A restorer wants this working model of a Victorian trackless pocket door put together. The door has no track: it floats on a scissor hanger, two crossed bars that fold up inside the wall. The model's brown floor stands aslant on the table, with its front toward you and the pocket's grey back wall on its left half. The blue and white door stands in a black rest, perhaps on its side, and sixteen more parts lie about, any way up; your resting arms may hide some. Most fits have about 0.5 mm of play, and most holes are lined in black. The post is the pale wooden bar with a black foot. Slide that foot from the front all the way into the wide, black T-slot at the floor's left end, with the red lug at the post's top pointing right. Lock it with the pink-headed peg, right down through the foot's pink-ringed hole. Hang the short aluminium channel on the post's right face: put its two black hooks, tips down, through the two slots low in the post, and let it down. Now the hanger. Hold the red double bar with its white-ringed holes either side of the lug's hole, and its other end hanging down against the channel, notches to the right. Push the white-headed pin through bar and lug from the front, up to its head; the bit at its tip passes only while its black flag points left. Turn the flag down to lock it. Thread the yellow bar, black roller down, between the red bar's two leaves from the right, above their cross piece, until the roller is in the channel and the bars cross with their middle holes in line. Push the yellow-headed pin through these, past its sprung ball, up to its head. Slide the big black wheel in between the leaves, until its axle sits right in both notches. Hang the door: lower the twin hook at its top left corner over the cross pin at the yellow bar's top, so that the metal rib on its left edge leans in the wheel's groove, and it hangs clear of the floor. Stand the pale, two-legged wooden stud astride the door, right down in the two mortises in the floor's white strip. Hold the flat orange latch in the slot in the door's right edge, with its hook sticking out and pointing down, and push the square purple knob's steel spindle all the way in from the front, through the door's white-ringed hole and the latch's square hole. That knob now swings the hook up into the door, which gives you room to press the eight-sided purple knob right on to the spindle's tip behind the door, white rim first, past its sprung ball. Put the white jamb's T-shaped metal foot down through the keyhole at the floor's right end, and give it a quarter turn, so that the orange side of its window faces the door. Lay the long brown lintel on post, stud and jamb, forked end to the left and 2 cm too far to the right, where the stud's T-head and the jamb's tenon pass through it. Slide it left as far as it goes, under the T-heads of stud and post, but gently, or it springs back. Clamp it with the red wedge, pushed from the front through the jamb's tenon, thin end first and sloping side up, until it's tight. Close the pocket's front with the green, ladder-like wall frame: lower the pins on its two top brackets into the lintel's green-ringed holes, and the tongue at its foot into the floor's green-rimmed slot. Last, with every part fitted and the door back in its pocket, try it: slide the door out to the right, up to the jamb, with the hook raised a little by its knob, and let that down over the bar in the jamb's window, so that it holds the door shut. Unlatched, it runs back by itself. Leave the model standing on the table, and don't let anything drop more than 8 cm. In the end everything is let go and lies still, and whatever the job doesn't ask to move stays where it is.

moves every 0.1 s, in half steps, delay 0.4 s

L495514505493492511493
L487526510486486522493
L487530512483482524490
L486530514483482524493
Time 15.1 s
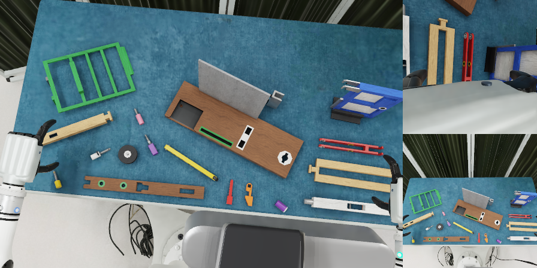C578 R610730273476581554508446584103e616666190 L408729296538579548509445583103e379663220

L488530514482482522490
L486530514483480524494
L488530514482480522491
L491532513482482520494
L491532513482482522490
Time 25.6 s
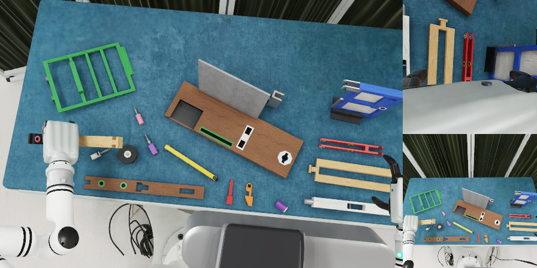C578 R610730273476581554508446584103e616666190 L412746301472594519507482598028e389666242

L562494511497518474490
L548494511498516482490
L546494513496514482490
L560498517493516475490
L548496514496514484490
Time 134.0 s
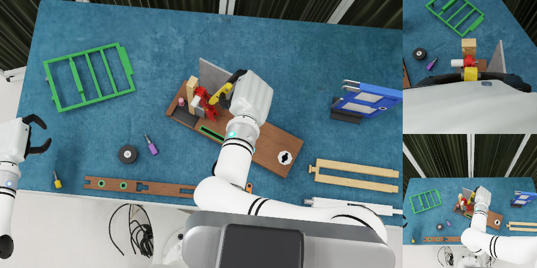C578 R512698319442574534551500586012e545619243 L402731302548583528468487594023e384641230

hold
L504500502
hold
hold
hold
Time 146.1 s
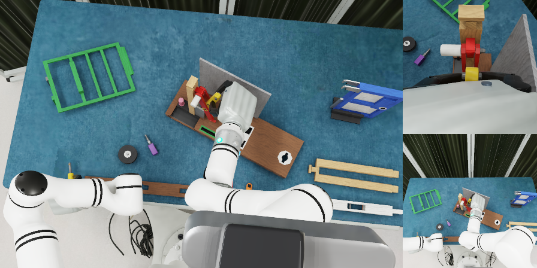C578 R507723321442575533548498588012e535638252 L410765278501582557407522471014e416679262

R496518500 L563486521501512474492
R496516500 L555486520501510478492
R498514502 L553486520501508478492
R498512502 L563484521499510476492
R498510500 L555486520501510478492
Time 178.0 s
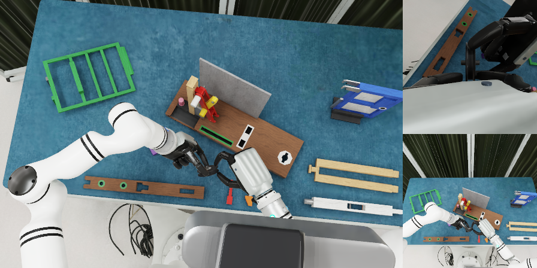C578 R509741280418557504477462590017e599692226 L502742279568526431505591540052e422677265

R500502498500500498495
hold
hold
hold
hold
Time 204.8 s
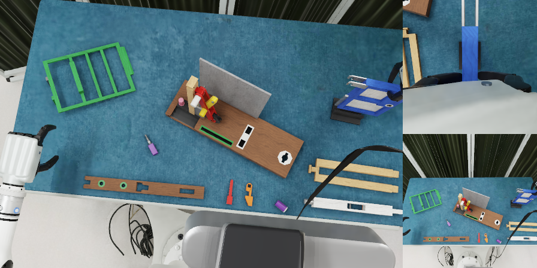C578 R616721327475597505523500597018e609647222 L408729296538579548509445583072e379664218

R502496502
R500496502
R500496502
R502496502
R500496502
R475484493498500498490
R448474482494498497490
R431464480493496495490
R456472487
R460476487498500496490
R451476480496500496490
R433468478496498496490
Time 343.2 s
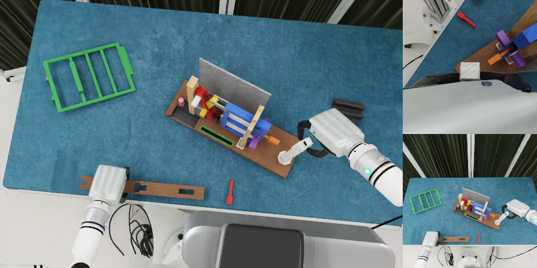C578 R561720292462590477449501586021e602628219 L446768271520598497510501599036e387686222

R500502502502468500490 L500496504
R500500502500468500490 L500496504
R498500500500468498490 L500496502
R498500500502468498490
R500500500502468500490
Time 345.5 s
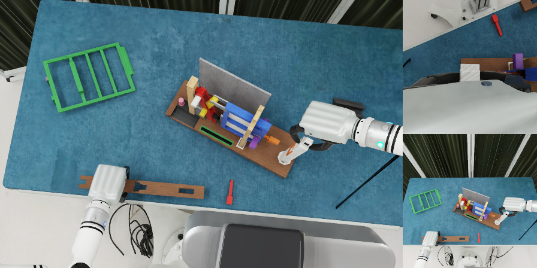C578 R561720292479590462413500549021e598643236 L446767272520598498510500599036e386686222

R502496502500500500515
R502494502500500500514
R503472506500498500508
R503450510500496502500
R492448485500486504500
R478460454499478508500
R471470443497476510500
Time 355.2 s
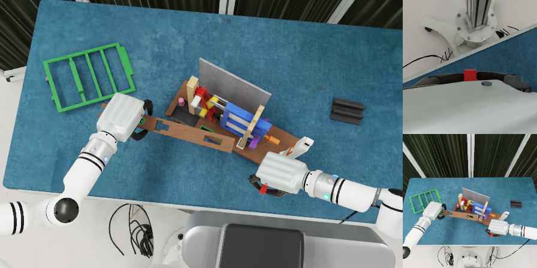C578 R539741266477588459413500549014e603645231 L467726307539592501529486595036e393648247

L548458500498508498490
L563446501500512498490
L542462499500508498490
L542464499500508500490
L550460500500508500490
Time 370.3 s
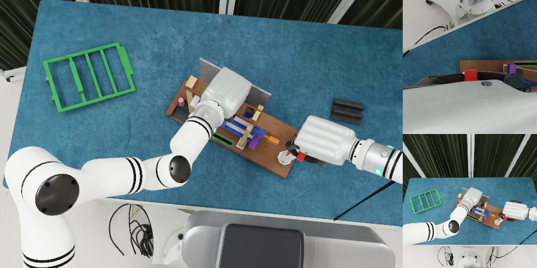C578 R556711283483595475413497549014e599627223 L521714313519598491549498587036e448626262

R503498506
R503498506
R503498506
R503498506
R503498506
R503498506
R503498506
R503498506
R503498506
R502498504
R500498504
R500498504
R502498504
R502498504
R500498504
R503498506
R505498507
R505498509
R505500511
R505500509
R503498508
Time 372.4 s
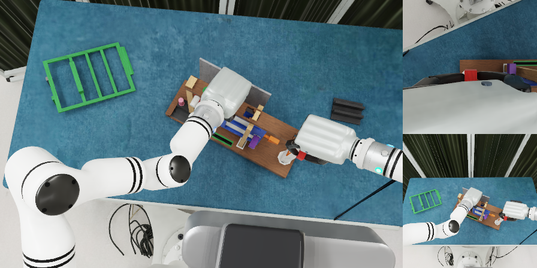C578 R557711284483595475413497549014e599627223 L521714313519598491549498587036e448626262

R503498508
R503498508
R503498508
R503500508
R503500508
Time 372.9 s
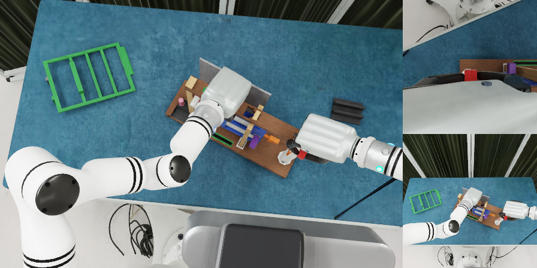C578 R557711284483595475413497549014e599628224 L521714313519598491549498587036e448626262

R503498508
R503498508
R503500508
R503500508
R503498508
R503498508
R505500509
R506500513
R508498515
R508500515
R508500515
R506500513
R506500513
R506500513
R507500511
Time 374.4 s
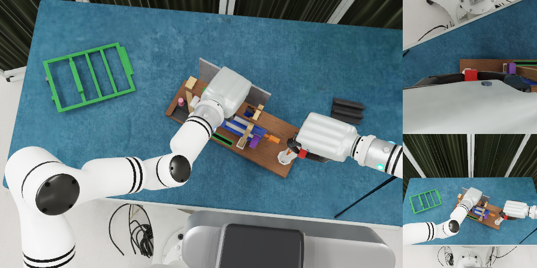C578 R557711285483595475412497548014e599628225 L521714314519598491549498587036e448626262

R507500511
R506500513
R506500513
R507500511
R507500511
R505500511
R505500511
R505500511
R505500507
R502500504
R500500500
R498498496
R498498498502502500514 L500500498500500500514
R500500498500500500505
hold
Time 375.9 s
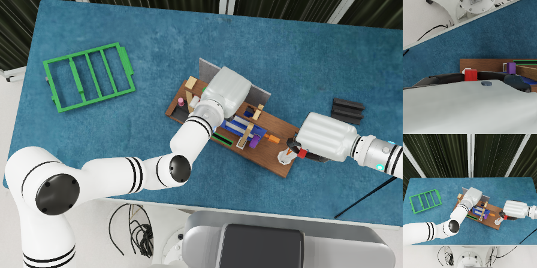C578 R557711285483595475413497549014e599628224 L521714314519598491549498587036e448626262

L502500498500500500492
L511498491498504500492
L511498491
L511498491
L511498491
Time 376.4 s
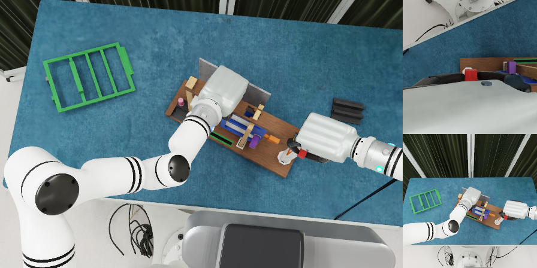C578 R557711285483596476413497550014e599627223 L519714315519598492547498588037e448626262

L511498491
R498498500500500500511 L509498493500502498510
R498496500500500500511 L507498493500502498510
R500494502500500500515 L505498495500502498514
R502494500500500500513 L502498500500500500513
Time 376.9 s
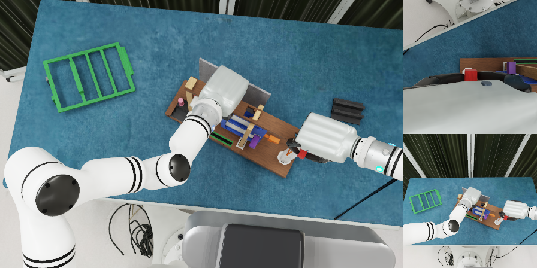C578 R557711285483596476413497549014e599627223 L520714314518598492548498588036e448625262

R510470503502502500508 L492474503500500500507
R517448506502504500500 L485450508
R532448498508512501500 L460452521504496498500
R543462485512518501500 L443468525505494495500
R548472476510524503500 L431480528506492497500
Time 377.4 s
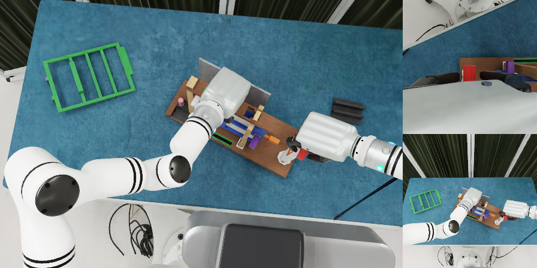C578 R557709285483595476414497550026e599626222 L520712313519598491549499587045e446624261

R544482481511524505500 L433482528506490497500
R542494481511524505500 L431486526505490495500
R542500481511524505500 L427490527505490495500
R527500487504516504500 L452492520506494499500
R523508489505514505500 L454498518504494500496
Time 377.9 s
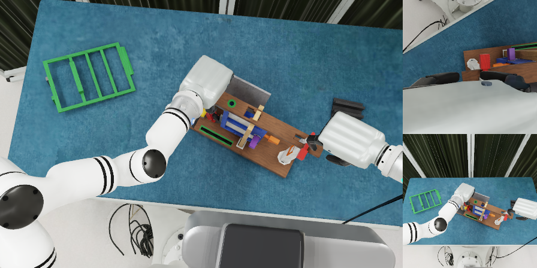C578 R567699283479597488422491562026e599620212 L507704318521598495545494589045e437619258

R529518489509518507500 L444502519502492498500
R536528484507524509500 L425504527502486498500
R521518487503516508500 L453500516502492498500
R521522489503514510500 L453506514502492498500
R527532491507516509500 L442512517500490498500
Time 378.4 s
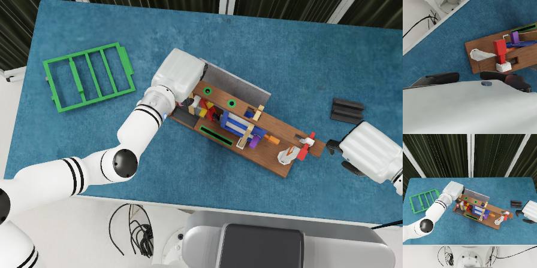C578 R575701280475597500433483572026e601620206 L493703323524597500539491592045e426619256

R535544488507522511500 L424518521500486500500
R519526492505514509500 L451510514500490500500
R519526494505514509500 L453518512498490500494
R530532496509518509500 L445526514496490500494
R538546494508522513500 L430534518496486500500
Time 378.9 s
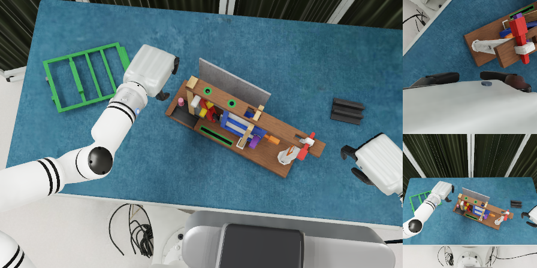C578 R583708278470595510446474580026e606627203 L479706327525597502531490595045e419621255

R522528495505514509500 L455522509498490500500
R522522497507512507500 L459528507496492500500
R530520500511516509500 L453538512496492500500
R538530498511522511500 L439550511494488501500
R522518497507514507500 L460534505496492500500
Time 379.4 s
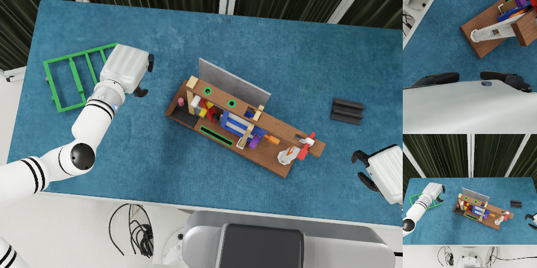C578 R590717277465592520460466585026e612638201 L466711330525597502522493597042e413625254

R520514496507514505500 L462534504498494498492e474530501
R528514497509518505500 L457542507498494498492
R533520492509524507500 L442556507496490498500
R520512496506516503500 L466534504498494498500
R515512492506514503500 L466534502500494498500
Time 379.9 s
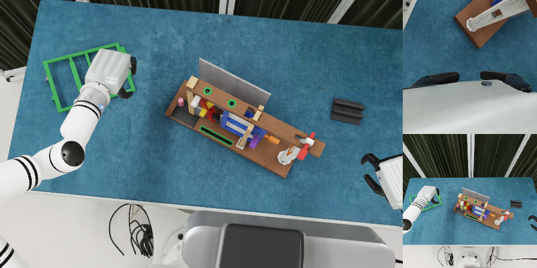C578 R597721277464588532473457586026e615648198 L456719332525597500516495599037e409630255

R521514491508520503500 L458540503500492498500
R527520489507524505500 L442552503500488498500
R515510492505516505500 L464532502500492498500
R513512492504516504500 L462530500500490500500
R519516490506520503500 L452536504500488500500
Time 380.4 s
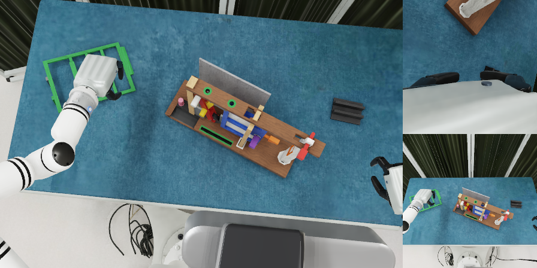C578 R604726275469585543489451587026e617656194 L445731332526596500509498600033e403638255

R521524487507524505500 L438548501500484500500
R513514492506516501500 L460532499500490500500
R502504498502506502500 L462532498500488500500
L452538502500484500500
L437548497498480502500
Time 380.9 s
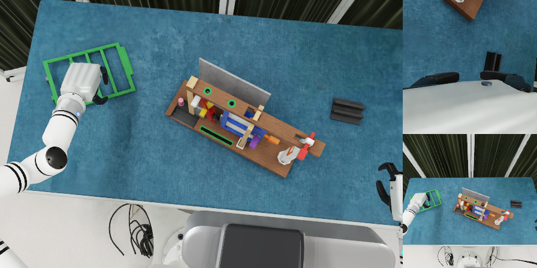C578 R609730273475582552505447585026e617663190 L433740333527596502500498600033e399647254

L459532497498488502500
L461532497498486502500
L452540500500482502500
L443548495498480502500
L461534495498486502500
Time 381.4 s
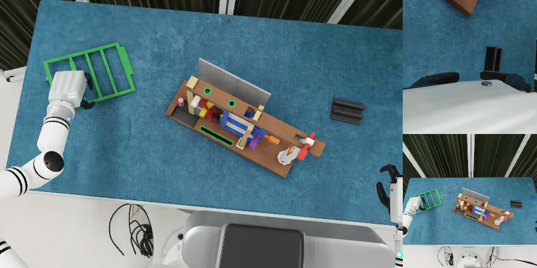C578 R610731273476581553508447584026e616666189 L423749332526597504488499599033e397654253

L469526496498488502500
L470526498498488502500
L469526496498490502500
L475522497500492502500
L479516496500492500500
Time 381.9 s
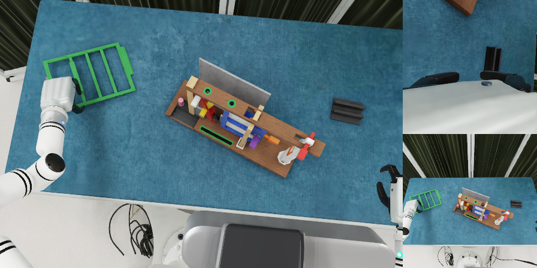C578 R610730273476581554508447584026e616666189 L413757332524597506476499597033e398660253

L484514498500494500500
L484512498500494502500
L486512498
L486512498498494500500
L486512498
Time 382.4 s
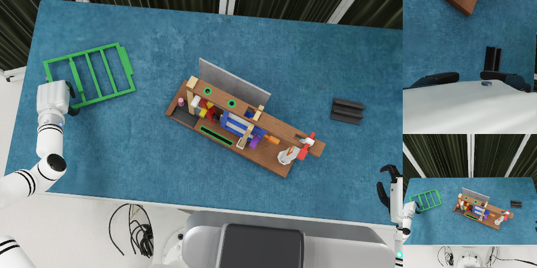C578 R610730273476581554508447584026e616666189 L408761332523597507469500595033e398664254

L494508497
L498504498
hold
hold
hold
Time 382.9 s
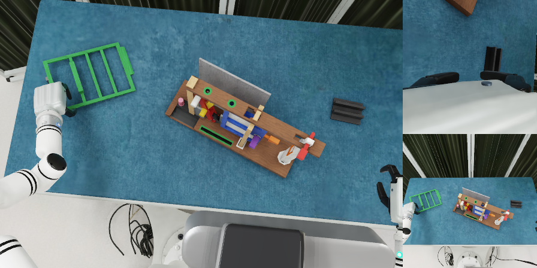C578 R610730273476581554508447584026e616666189 L405764331522597507466501594033e399666254

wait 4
L502512502
L504520502
L506524499
L504514500
L504512500
L504514502
L504516502
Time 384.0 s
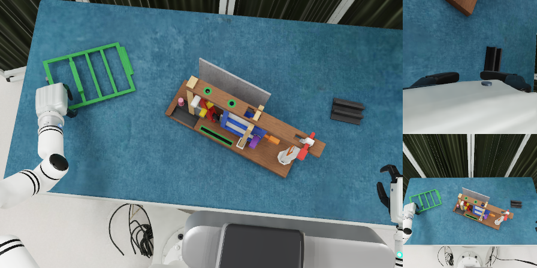C578 R610730273476581554508447584027e616666189 L406767331522597507466500594033e399669254

L504512500
L504508500500500500484
L502508500500500502484
L500506500500500502491
hold
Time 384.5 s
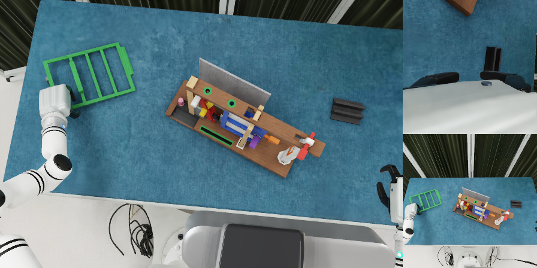C578 R610730273476581554508447584027e616666189 L406770332522597507466500594033e400672254

L500500502502500500489
L500500502502500500490
hold
hold
hold
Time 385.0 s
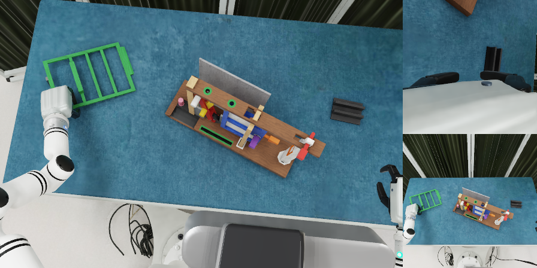C578 R610730273476581554508447584027e616666189 L407771332521597508466500594009e401673254

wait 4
L502484500
L502468500
L498458504
L495456509
L496472504
L498488504
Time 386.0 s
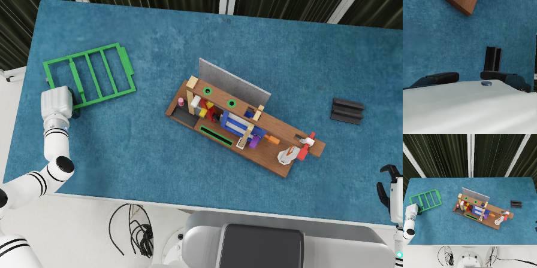C578 R610730273476581554508447584027e616666189 L407769331522597507466501594009e400672254

hold
hold
hold
hold
hold
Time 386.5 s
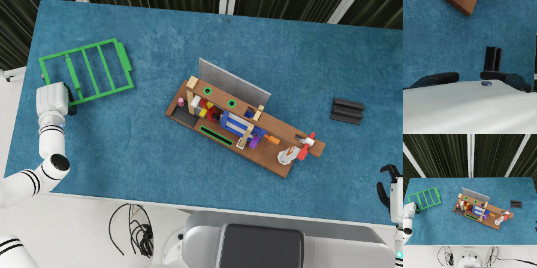C578 R610730273476581554508447584027e616666189 L407764331522597508466500594009e397665252

L506476483504514502496
L512452464508530503496
L509444461511534505496
L510444463513534507496
L518450464515534506496
L516452466517534506496
L517452470519532508496
L517454472521532508496
L519456476521530508496
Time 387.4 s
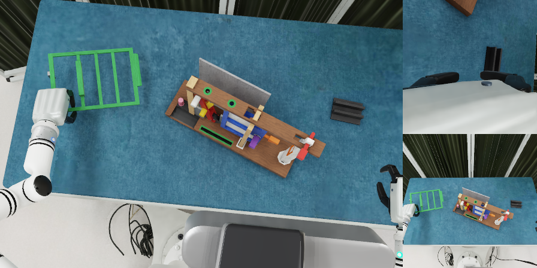C578 R610730273476581554508447584027e616666189 L412752322521597511493490599009e389659244

L515458476521530510496
L517460476523528509496
L513464476525528511496
L516466478525526509496
L516466480525526509496
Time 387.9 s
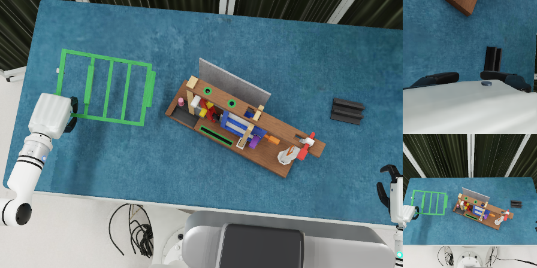C578 R610730273476581554508447584027e616666189 L417740316521595523521473594009e384656234

L520470480525526509496
L518470482525524511496
L520474482525524511496
L518474482527524511496
L520480482527522511496
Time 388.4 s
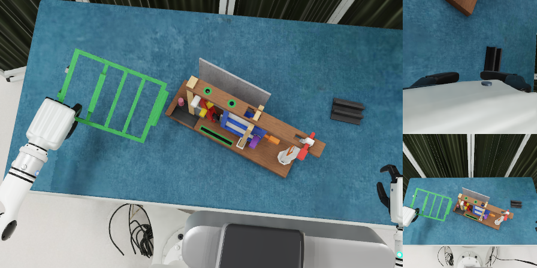C578 R610730273476581554508447584027e616666189 L421731312519590540545456578009e382657231

L522482483527522511496
L526486483526522513496
L528488483526520515496
L538496483526520515496
L545504485526520515496
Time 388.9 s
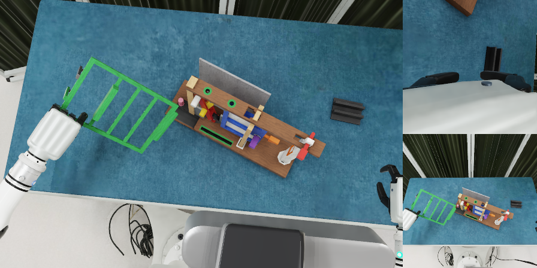C578 R610730273476581554508447584027e616666189 L425725308520580557564446554009e382662230

L561516485522520516496
L569524488518520518496
L553520492512514513496
L552518498509514511496
L561518503512518515496
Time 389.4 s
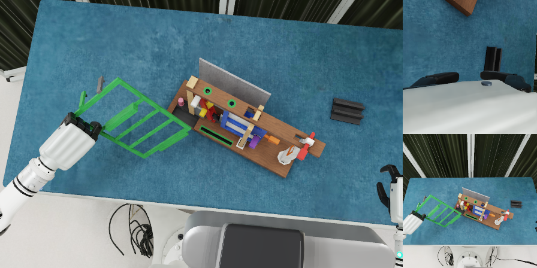C578 R610730273476581554508447584027e616666189 L435724305519568571579447529009e384668232

L561516501510518513496
L561510505512520513496
L568506510516522516496
L547504507509516511496
L543498507509518511496
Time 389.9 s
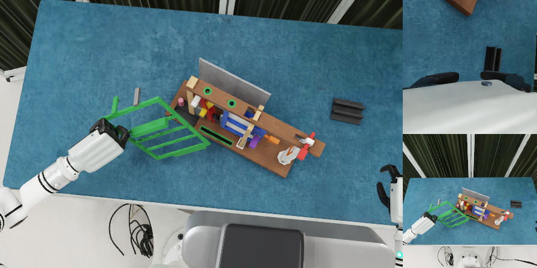C578 R610730273476581554508447584027e616666189 L450728305522562576588455511009e388671239

L550496514516522516496
L564490517520526518496
L562488517520526518496
L558486517520526518496
L559488519522526520496
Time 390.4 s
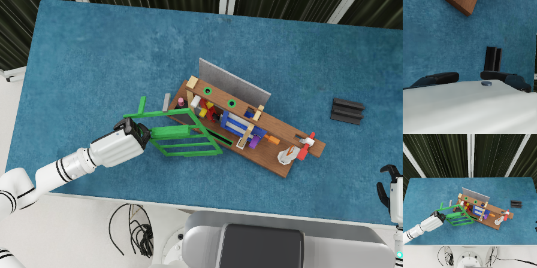C578 R610730273476581554508447584027e616666189 L462728308528555579594466491009e394671247

L555490520520524518496
L546490517516520514496
L536492512511516511496
L521496504507510507496
L517498504505508505496
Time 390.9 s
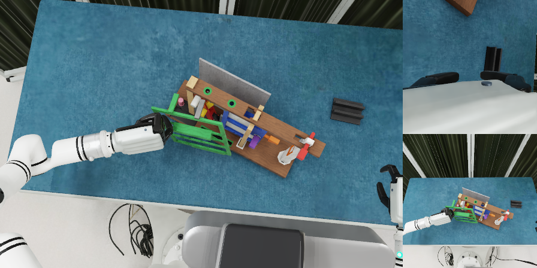C578 R610730273476581554508447584027e616666189 L477724313537545581593485466009e402667257

L517500506505508507496
L519496506507508505496
L516498502505508505496e509502505
L513500505505506505496
L513496507506506503496
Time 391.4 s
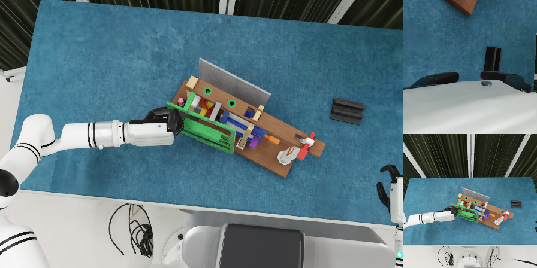C578 R610730273476581554508447584027e616666189 L483723316542542581590494456009e408665261

L515498506504506504496
L512496503
L506498499
hold
hold
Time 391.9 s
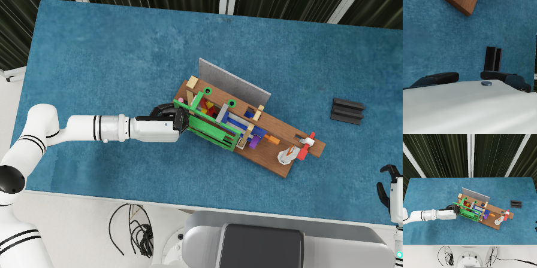C578 R610730273476581554508447584027e616666189 L486722317545540580587500451009e411665263

hold
L505502505
L509502511
L509502511
L509500509500502500496
L509502511
L509502509
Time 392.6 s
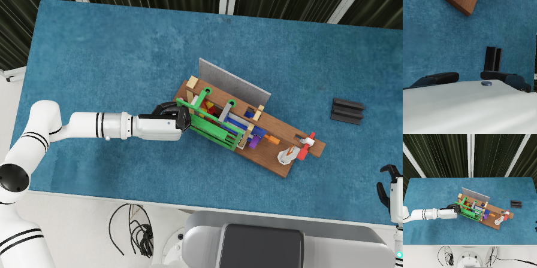C578 R610730273476581554508447584027e616666189 L488722319545540580587501450009e413666264

L507504505
L505506505
L504504504
hold
hold
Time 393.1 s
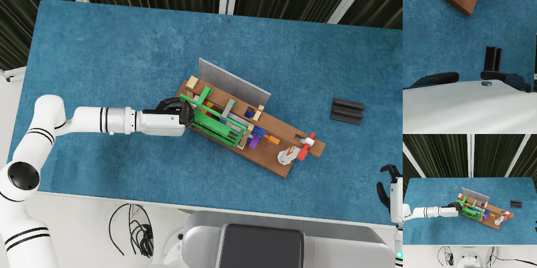C578 R610730273476581554508447584027e616666189 L489723321546540579586501450009e416668265

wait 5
L500504500
L500508500
L500510498
L500512498
L498514498
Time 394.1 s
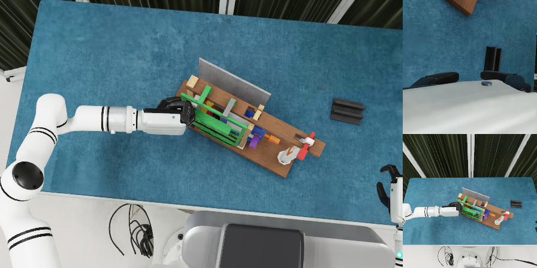C578 R610730273476581554508447584027e616666189 L490723322546540579586501450009e417670265

L498514498
L498514498
L498514498
L500514498
L500514496
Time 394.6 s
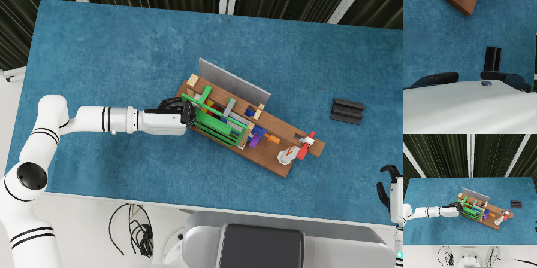C578 R610730273476581554508447584027e616666189 L490725322546539579586500450009e418672265

L500512496
L500512496
L500512496
L500512496
L500512496
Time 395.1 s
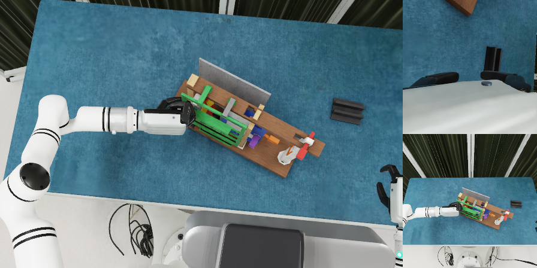C578 R610730273476581554508447584027e616666189 L490725322546539580586500450009e418673265

L500512496
L500512496
L500512496
L500512496
L500512496
L500512496
L497510494
L497510494
L497508494
L495506493
L495506493
L495506495
L497508494
L497508494
L497510494
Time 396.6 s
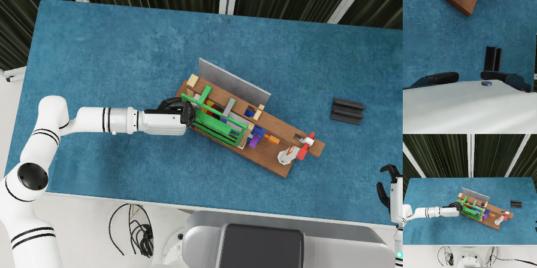C578 R610730273476581554508447584027e616666189 L490725322546539580587500450009e418672265

L497512494
L497512494
L498510496
L498510496
L497510494
L497510494
L497510494
